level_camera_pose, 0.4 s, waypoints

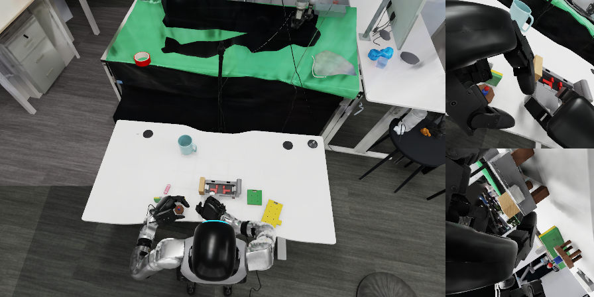R -38 1222 404, 5 74 68, -100 0 6, 89, tips -15 31 131, -16 135 130, -48 45 63. L -148 1137 349, 74 66 -13, -34 20 -92, 36, tips 5 -66 132, 5 -107 131, -40 -46 63. Camera 1255, 1 86 51, 100 -2 0
R491806351505574568400500506089t500500500i500500500m500500500 L463784337574566487466520408036t500500500i500500500m500500500

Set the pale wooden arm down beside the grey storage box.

R492798351505573568400501507095i500499500 L469783352551586497475512404072t499512501i497489502
